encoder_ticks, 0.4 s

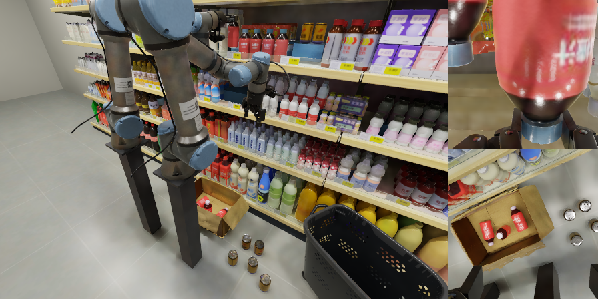R joints -98 -81 -130 -55 98 14, 373 -351 873, 11 12 -99, -38 -91 -15, 88. L joints -106 -98 -102 23 102 180, 631 -61 1316, 100 -6 7, 6 100 0, 33. Camera -455 -775 1298, 69 49 -54, 58 -81 0
933,1132,574,1427,3161,2212,88,839,938,892,2308,3214,4095,33

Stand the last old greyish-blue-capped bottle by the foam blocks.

933,1132,574,1427,3161,2212,88,840,895,865,2379,3218,4095,0
